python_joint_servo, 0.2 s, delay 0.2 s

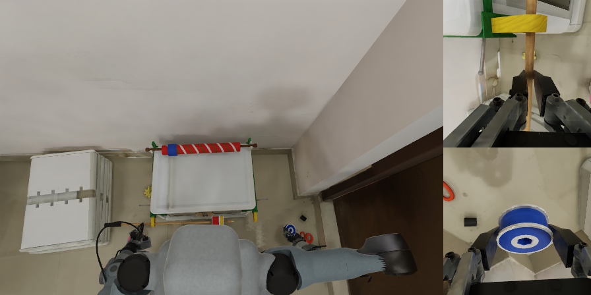R joints -117 -8 -9 116 -69 -40 -2, 151 -408 176, 53 8 -85, 31 91 28, 61. L joints 146 -69 -57 -131 55 -7 8, 167 347 274, 71 -5 -71, -71 -3 -71, 10. Camera 65 -25 1568, 37 -1 -93, 0 -100 2
right.servo_j([-2.044, -0.137, -0.161, 2.021, -1.196, -0.705, -0.033])
right.gripper.move(0.061)
left.servo_j([2.555, -1.211, -0.992, -2.289, 0.957, -0.119, 0.146])
left.gripper.move(0.010)

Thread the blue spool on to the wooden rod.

right.servo_j([-1.697, -0.437, -0.625, 2.184, -0.774, -0.690, 0.540])
right.gripper.move(0.020)
left.gripper.move(0.000)
